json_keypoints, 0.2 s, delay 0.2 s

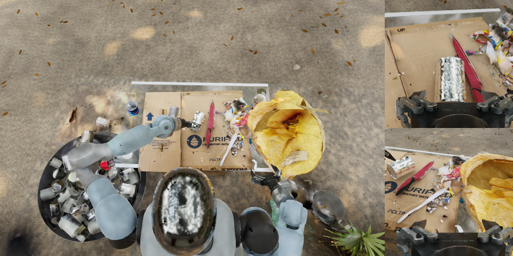R 298 -335 588, 79 19 -59, 25 -97 2, 104. L 563 5 543, 45 -44 -78, -41 -87 25, 104. Camera -26 -28 1692, 43 3 -90, 2 -100 -2
{"right": {"points": [203.6, -358.2, 658.4, 282.6, -275.6, 586.6, 313.4, -395.3, 589.3]}, "left": {"points": [509.6, 57.8, 636.7, 537.7, -48.8, 558.8, 588.8, 59.2, 527.4]}}

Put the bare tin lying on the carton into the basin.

{"left": {"points": [536.4, 38.3, 596.5, 563.8, -67.2, 516.9, 615.8, 41.0, 487.4]}}
